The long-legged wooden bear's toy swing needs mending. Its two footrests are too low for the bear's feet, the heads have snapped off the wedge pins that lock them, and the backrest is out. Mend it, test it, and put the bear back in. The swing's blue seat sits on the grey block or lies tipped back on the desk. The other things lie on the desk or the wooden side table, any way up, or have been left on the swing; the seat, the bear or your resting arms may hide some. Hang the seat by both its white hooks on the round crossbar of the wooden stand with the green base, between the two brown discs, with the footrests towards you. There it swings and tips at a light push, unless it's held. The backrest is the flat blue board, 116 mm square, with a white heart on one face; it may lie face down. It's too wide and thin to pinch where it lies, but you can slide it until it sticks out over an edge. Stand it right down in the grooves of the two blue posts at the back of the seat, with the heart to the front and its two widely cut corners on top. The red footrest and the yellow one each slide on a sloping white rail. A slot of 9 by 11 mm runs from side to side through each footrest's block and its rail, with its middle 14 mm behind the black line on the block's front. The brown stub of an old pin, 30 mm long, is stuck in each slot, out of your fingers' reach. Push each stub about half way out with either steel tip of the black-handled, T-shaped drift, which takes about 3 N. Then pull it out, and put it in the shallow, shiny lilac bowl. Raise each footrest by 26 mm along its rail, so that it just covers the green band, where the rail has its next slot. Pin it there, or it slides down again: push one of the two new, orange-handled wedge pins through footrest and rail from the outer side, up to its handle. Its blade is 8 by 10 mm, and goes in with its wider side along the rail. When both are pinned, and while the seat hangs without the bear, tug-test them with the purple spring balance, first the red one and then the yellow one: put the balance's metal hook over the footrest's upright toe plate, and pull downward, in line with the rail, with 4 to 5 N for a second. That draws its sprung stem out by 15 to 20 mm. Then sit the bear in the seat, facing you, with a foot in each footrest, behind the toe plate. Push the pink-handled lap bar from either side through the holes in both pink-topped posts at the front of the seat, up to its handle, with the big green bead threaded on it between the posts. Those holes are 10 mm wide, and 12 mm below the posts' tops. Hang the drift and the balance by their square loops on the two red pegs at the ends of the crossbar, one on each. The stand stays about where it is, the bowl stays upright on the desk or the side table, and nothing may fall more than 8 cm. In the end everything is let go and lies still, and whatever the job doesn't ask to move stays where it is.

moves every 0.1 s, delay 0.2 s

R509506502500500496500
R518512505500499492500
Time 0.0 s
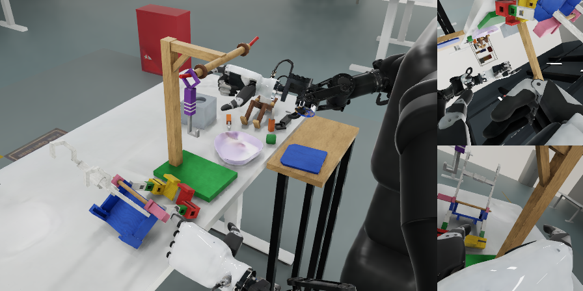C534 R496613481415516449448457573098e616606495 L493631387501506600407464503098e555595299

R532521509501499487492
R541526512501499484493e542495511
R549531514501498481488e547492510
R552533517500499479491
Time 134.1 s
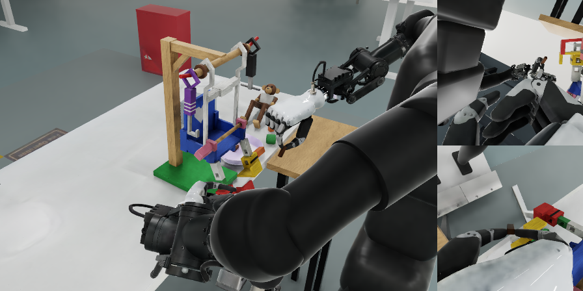C534 R542643466472590467426458448010e630582512 L510635411586498550453532582026e511579323

R477514555530500496496
R463518541525499496496
R452520531520497496496
R452518517514496497496e442500487
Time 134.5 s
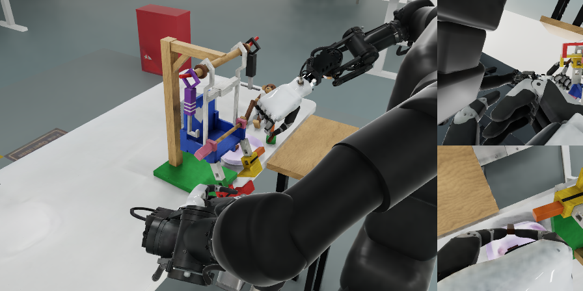C534 R534650489478597506424487436010e622577512 L511636410587497550454533582026e512580323

R456515511510496498496e445497484 Le504506498
R472516506506496499496 Le504507497
R486519501502498499496 L502503499
R497523499
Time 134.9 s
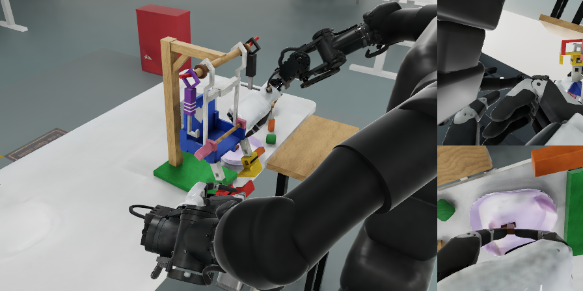C534 R518657496481596520427500431009e605579508 L511636410587497550454533582026e512580322

R500523498e488504492 L499498501
R501514498500499500524e491499496
R499503500502499500524
R498497500501500501514
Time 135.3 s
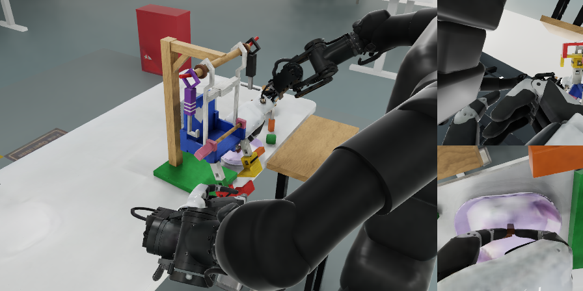C534 R518666495482596520428501431010e600581504 L511636411587497550454533582026e512581322

R499499499500500501506
hold
hold
hold
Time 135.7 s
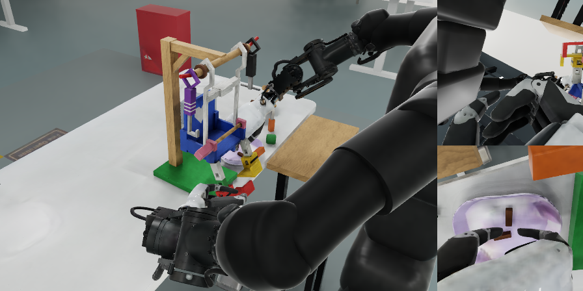C534 R517665495481596520428500431020e599580505 L511636410587497550454533582026e513581322

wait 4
R500489500
R500478500
R502472506500501500500
R505472510499503499500e507475510
R516476526498509498500e517475513
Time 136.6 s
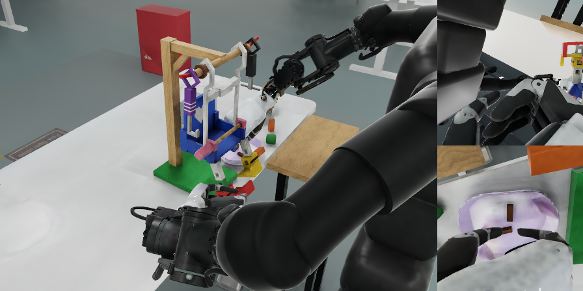C534 R518659496482596520427501431020e602576507 L511636411587497550454533582026e513581322

R526480540498513498500
R534481549497516498506
R535478549496516498506
R535481549496516498507
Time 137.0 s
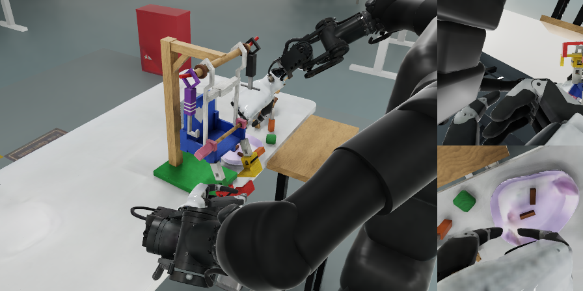C534 R527651509488598518417500444021e610568512 L511636411587497550454533582026e513581322

R534484549496517498506
R529493542495514498505
R524501536496512498500
R513511520498507498500
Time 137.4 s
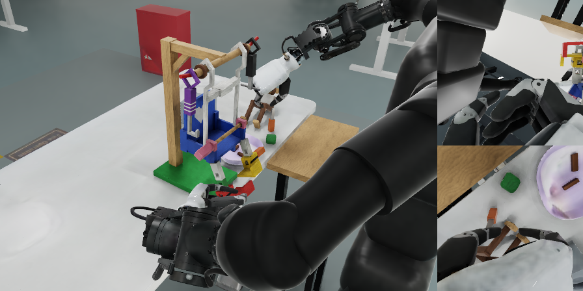C534 R541645527495599514407500464024e621564515 L511636411587497550454533582026e513581322

R505517507
R500512497
R500505498
hold
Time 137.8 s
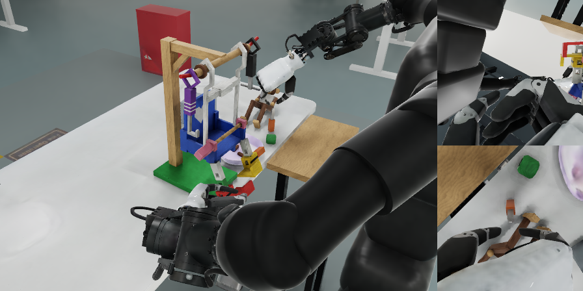C534 R544649532497599512405501470024e623565515 L511636411587497550454533582026e513581322

hold
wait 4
R501509499
R501517499
R501518499
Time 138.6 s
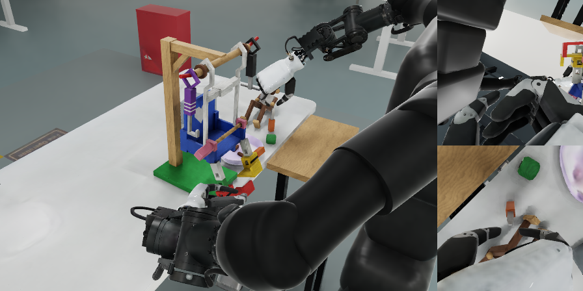C534 R544650532497599512405501469024e622567515 L511636411587497550454533582027e513581322

R501516500
R500512500
R501509500
R500504500500500500472
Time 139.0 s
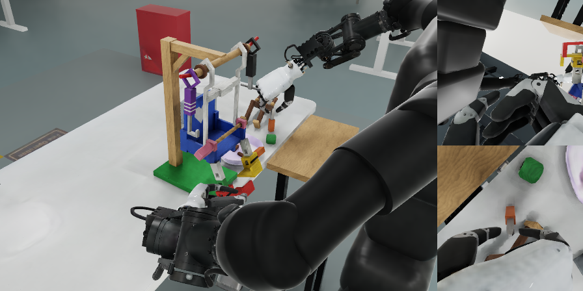C534 R544656532497599512405501469024e620570514 L511636411587497550454533582027e513581322

R500502501500500500472
R500501500500500500491
hold
hold
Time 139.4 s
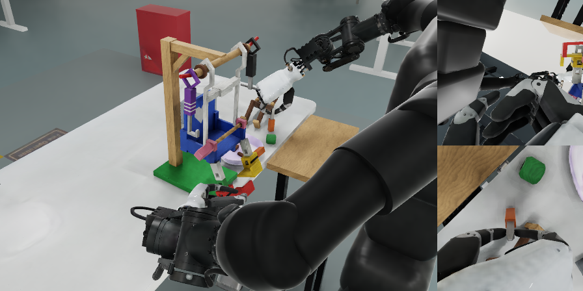C534 R544657532497599512405501469010e620571514 L511636411587497550454533582027e513582322

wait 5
R501492500 L501498504504497496500
R500483500 L503496508508493493500
R498473496499499502496 L507494514513489489500
R497467490499499503496 L510491518517487486500
R498468472497497505496 L512491520519485483500
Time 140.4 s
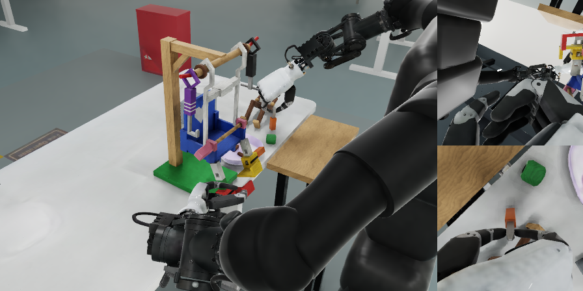C534 R545653531497599511405501469010e623568514 L511633413581484557448528581027e515586322

R497469457495495508496 L513490522520484482500e529543501
R499471449494494509496 L514492521519485483500e534545503
R499470449493494509496 L517497518517486482500
R498471447493493510496 L512496515513490487500
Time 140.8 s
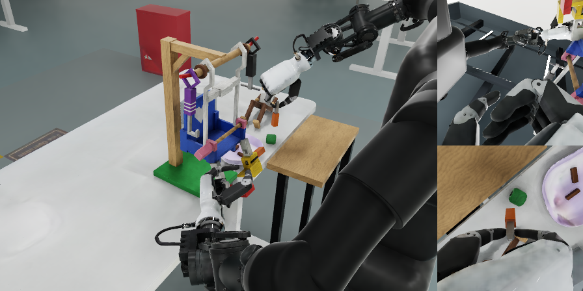C534 R545642514489599504407491464010e630562515 L514628422560452563436518575027e523597322

R497472447493493511496 L508495512510493491500
R496474446492493511496 L503498506505496496500e522518503
R495476446492493511496 L502501502e521515500
R492477445492493512496 L504504500
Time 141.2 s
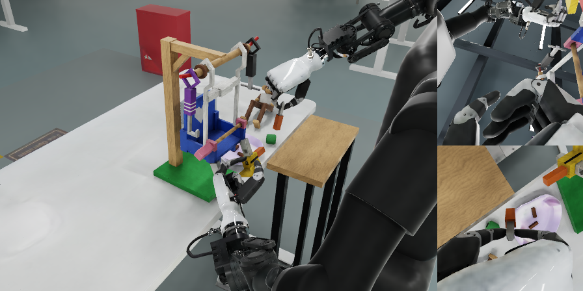C534 R544632492475597491414474456010e635560515 L516625426547436561430515570027e531607325

R490478445492492512496 L503502501
R486480444491492510496
R483481444491492510496 Le513508501
R479481444490492509496 Le516510501
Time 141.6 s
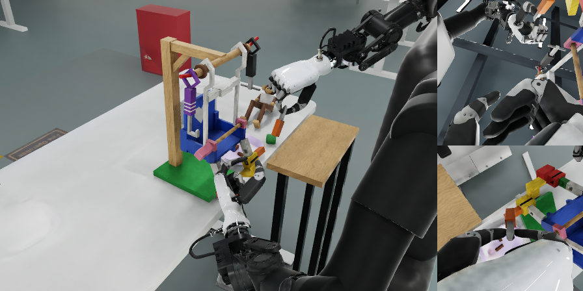C534 R540624470463590477424456452010e632563515 L517626426546436561430517570027e535610324

R476482445489492508496 L503503500
R476483451490493507496
R477485458490494506496 L498500500
R482488469492495504496 Le514508501
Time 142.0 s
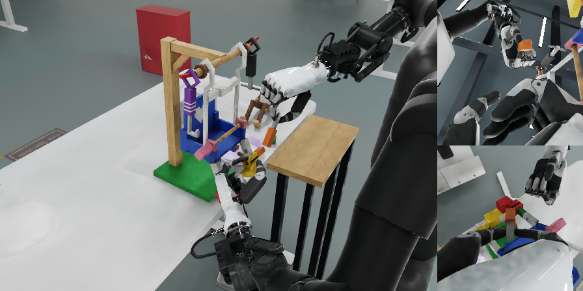C534 R532618448457581460434442452010e622570514 L517626426545435561430517570027e538612325

R487491478494496503496e486517494 Le516509502
R493494489497498502496e495512496 L503502500
R497497497
R498498501 L498500499
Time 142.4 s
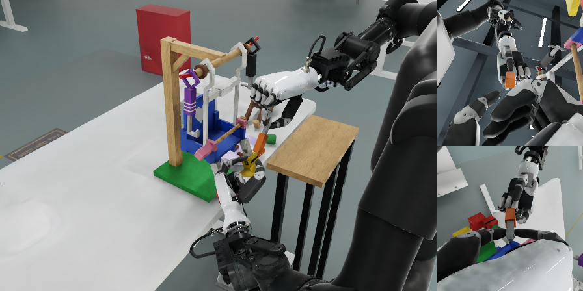C534 R527614438456575451439435454010e615575512 L518626426545435561431517570027e541614325

R498498501
R498498501
R498498500
hold
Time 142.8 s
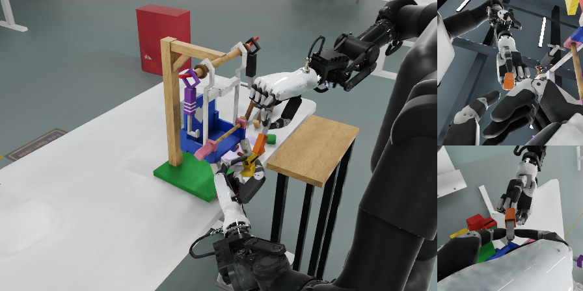C534 R527614439456575451439435454010e614576512 L517626426545435561430517570027e541614325

hold
hold
hold
hold
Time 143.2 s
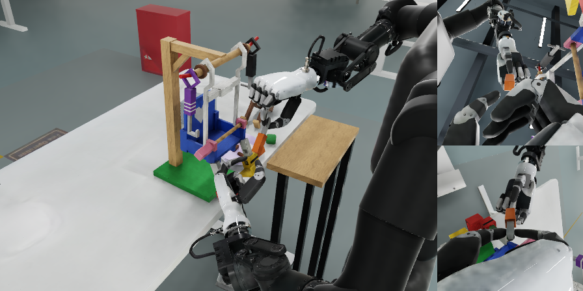C534 R526614438456575451439435454010e614576512 L517626426546435561430517570027e542615326

L505494506502497501500
L509488512505495502500
L512485514506495502500
L510486513505495502500e521511509
L508489510504496502500e520510508
L508493508504497500500
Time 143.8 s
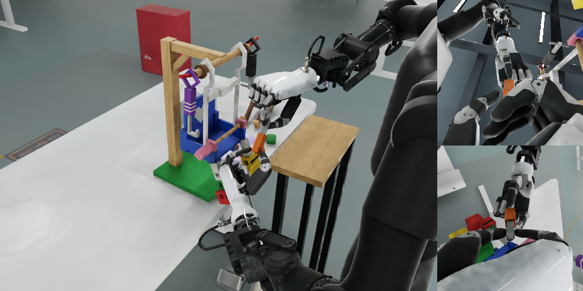C534 R526614438456575451440435454010e614576512 L520621431544434561425510565027e546617327

L504496504502498500469
L501498501501499500469
L500499500500500500491
L500499500500500500491
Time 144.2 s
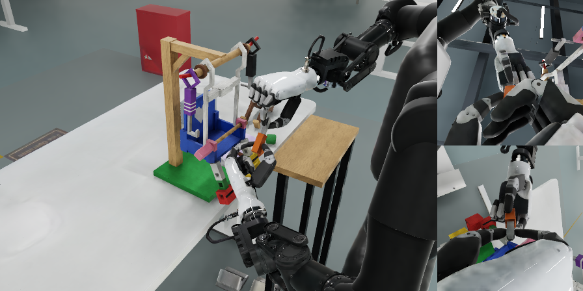C534 R526614439456575451439435454010e614576512 L522620433542432560423508563015e550619329

L500499500500500500491
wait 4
R501500500500500500532
R500500500500500500532
R500500500500500500519
R500500501500500500506
R500500501500500500505
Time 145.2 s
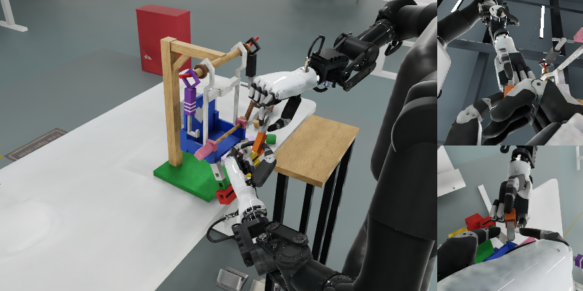C534 R526614438456575451440435454027e614576512 L522619433542432560423508563015e550619329

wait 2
R505492506
R509485511
R514481514498502498500
R518482516495503494500
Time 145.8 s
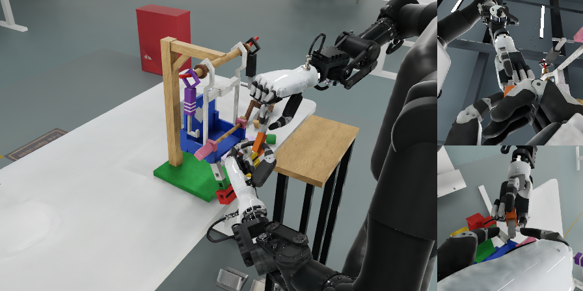C534 R528611441456575451439435455028e618573513 L522619433542432560423508563015e550619329

R523489518489506488500 L495507495497501501491e503501501
R524496520485510483500 L490514491495503502491e500500499
R522508520484513481506 L483525488488503504491
R518514520484514480506 L478531486482504507491
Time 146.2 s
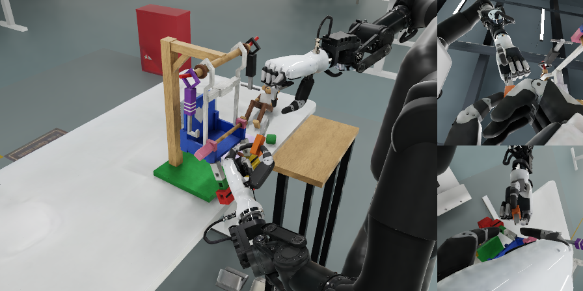C534 R536606447463573443425440471028e627568515 L520622431545435561424509565015e549618328

R512524520485516480507 L471532483478504510491
R508530520486517481506 L467532484475503510491
R504536519486519481507 L462531481474503509491
R501539520486520481506 L459530478475504507491
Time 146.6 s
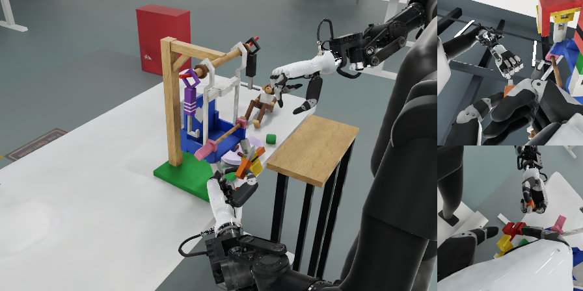C534 R541613455469569434408460501032e635567515 L511636425554461575426521564015e541613325

R497540520487520482507 L461528480479503506491
R494540520488521482506 L466525485482503506491
R487535519488520481507 L477524493484503506491
R481530517487517480506 L483521499486503507491
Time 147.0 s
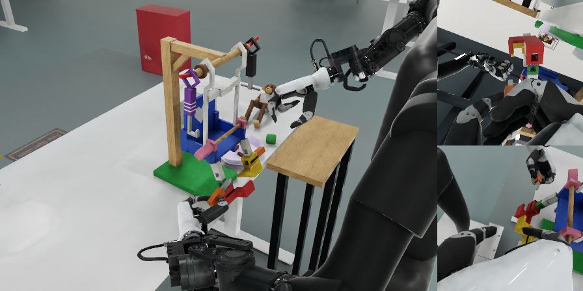C534 R540628464466564432407488535036e633572514 L497649417560490580427536559015e532608324

R470521514488512479500 L491517504489502506491
R462514510488509478500 L494512507491501505491
R461506504490504482500 L500505507496501503491
R465504500493501485500 L501499505
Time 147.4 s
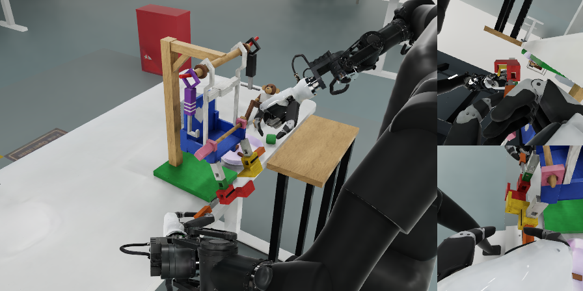C534 R529639471472562426419526553039e622576513 L492658417562510578426540554015e527606327

R477507492497500492500 L501499502
R487509484 L501500502
R496513481 L501500502
R498515483 L501500502
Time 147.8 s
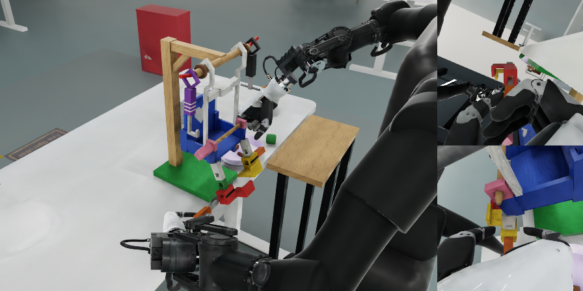C534 R519641468479560423423539551039e609578510 L492658418562511578425539554015e526606328

R499510489499500499460e492498497
R501505495499500500460e495495500
R500500501501500501483
R500500501501500500486
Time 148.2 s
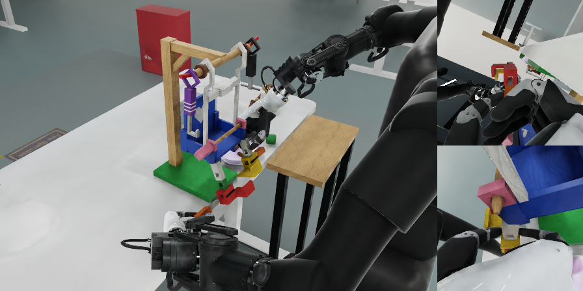C534 R519645464479559422424540551020e606580508 L492658418562511578426539554015e526606328

R501500499500500500486
R501500499500500500486
hold
hold
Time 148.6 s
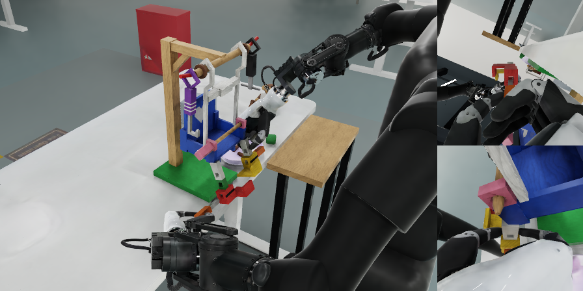C534 R519645464478560423424539552020e606579508 L492658418562511578426539554015e526606328

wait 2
L501500502501500500491
L502500503502501500491
L503501504503501501491
L502500503
L503500503
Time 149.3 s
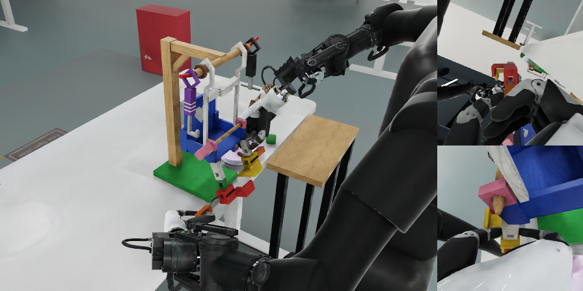C534 R519645464478560423424539552020e606579508 L493658419563509577426537556015e527606329

L503501504
L503501503501500500491
L503501503
L503501502
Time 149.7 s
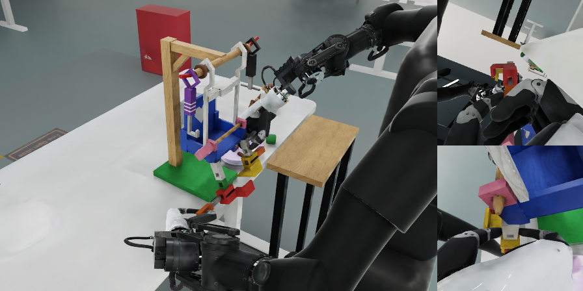C534 R519645464478560423424539552020e606579508 L493658421563509577426536556015e527607329

L504501503
L504500503
L504500504
L504501504
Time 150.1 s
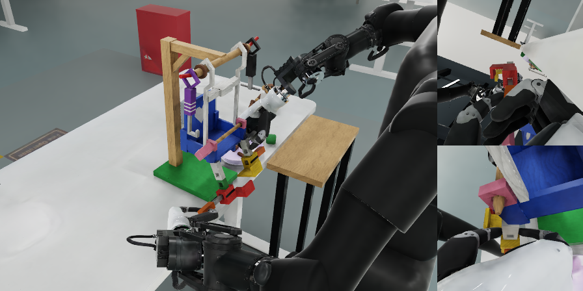C534 R519645464478560423424539552020e606579508 L494658422563509577425536556015e527607330

L504501503
L504500503
L504500504
L504500505
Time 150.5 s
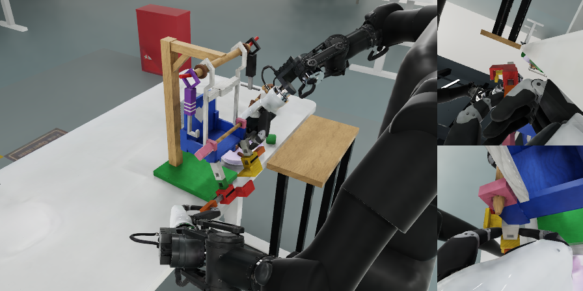C534 R519645464478560423424539552020e606579508 L495658423563509577425536556015e528608330

L503500503
hold
hold
hold
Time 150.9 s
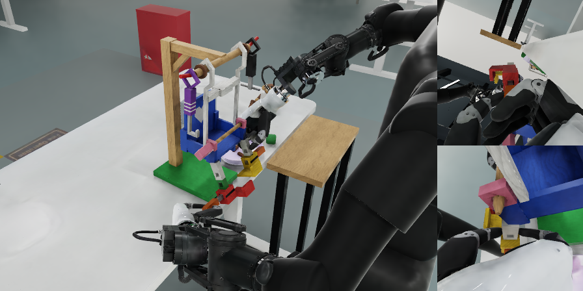C534 R519645464478560423424539552020e606579508 L496658425563509577425536556015e528608330

hold
L499500497
L497500494
L495500492
L494501491500499499491
L495501494
L497500496
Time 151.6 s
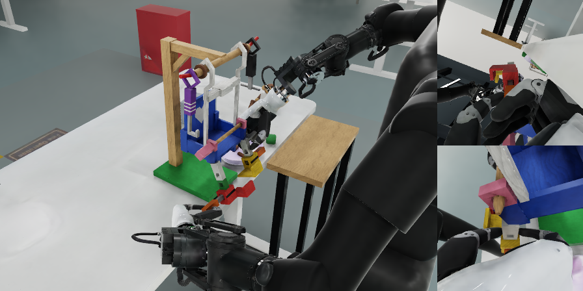C534 R519645464479560423424539551020e606579508 L496658423563508577426536556015e528608330

L498500498
L498500498
L498500498
L499499499
hold
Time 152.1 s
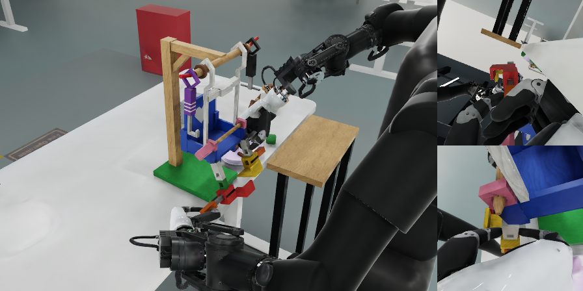C534 R519645464479560423424539551020e606579508 L495658422562507578426536556015e528608330

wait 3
L499498500
L498496501
L498495501
L498494502
L498493502
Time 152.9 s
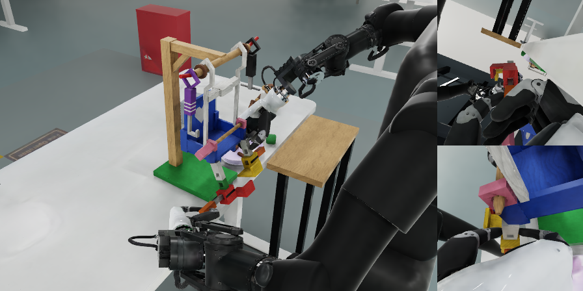C534 R519645464479560423424539551020e606579508 L495657422562508578426537556015e528607329

L498493502
L499494502
L499494502
L498494503
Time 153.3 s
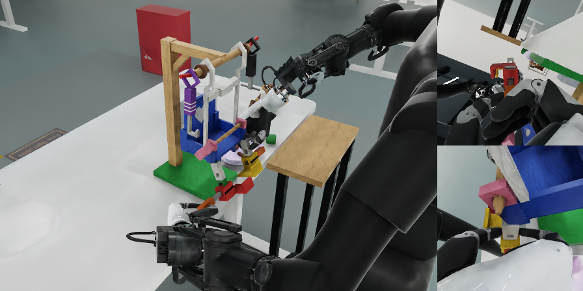C534 R519645464479560423424539551020e606579508 L494655422562508578426537556015e527607329

L498493503
L498493502
L498493502
L499496501
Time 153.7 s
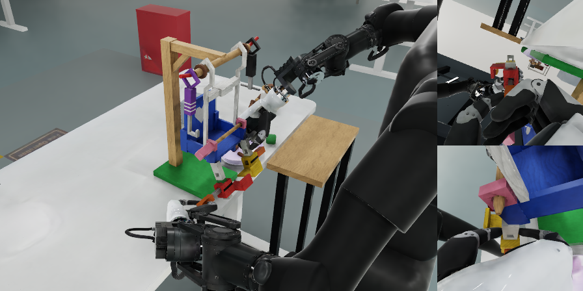C534 R519645464478560423424539552020e606579508 L493653423562508578425537556015e527607329

L500498501
hold
hold
L501499502
